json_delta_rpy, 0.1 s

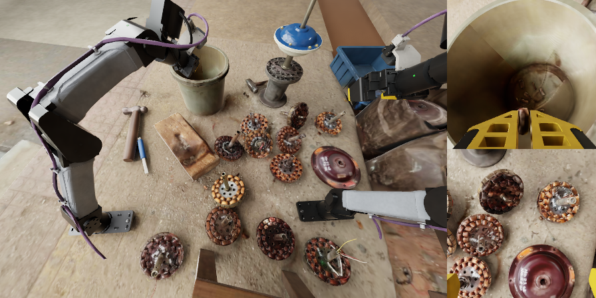R 277 -445 315, 46 -1 -89, 1 -100 1, 93. L 495 69 270, 69 -32 -65, -61 -74 -27, 5. Camera -33 -5 617, 45 -5 -89, -5 -100 3

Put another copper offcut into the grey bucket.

{"left": {"position": {"x": 3.6, "y": 1.7, "z": -6.4}, "rotation": {"roll": -1.5, "pitch": 1.2, "yaw": 1.0}, "grip": 0.00}}
